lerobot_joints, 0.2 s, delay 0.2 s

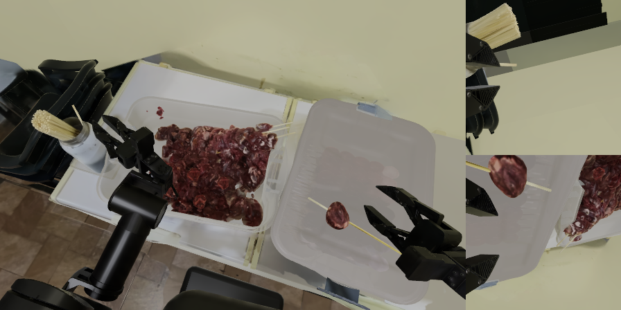R joints 29 -43 -27 -142 14 9 55, 404 -249 292, 67 48 -57, 69 -12 71, 51. L joints 7 15 -1 -116 4 24 71, 416 498 263, 39 92 8, 90 -36 -25, 24. Camera 155 26 862, 41 13 -90, 29 -96 0
{"right_j1.pos": 29.1, "right_j2.pos": -43.2, "right_j3.pos": -27.4, "right_j4.pos": -141.6, "right_j5.pos": 13.6, "right_j6.pos": 8.8, "right_j7.pos": 55.3, "right_grip.pos": 50, "left_j1.pos": 7.1, "left_j2.pos": 15.0, "left_j3.pos": -0.8, "left_j4.pos": -115.6, "left_j5.pos": 4.4, "left_j6.pos": 23.8, "left_j7.pos": 71.3, "left_grip.pos": 24}

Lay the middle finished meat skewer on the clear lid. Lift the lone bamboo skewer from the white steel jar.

{"right_j1.pos": -3.0, "right_j2.pos": -50.6, "right_j3.pos": 19.7, "right_j4.pos": -145.0, "right_j5.pos": 43.5, "right_j6.pos": 31.8, "right_j7.pos": 53.6, "right_grip.pos": 50, "left_j1.pos": 8.3, "left_j2.pos": 17.3, "left_j3.pos": 2.5, "left_j4.pos": -113.8, "left_j5.pos": 6.5, "left_j6.pos": 21.7, "left_j7.pos": 70.6, "left_grip.pos": 25}
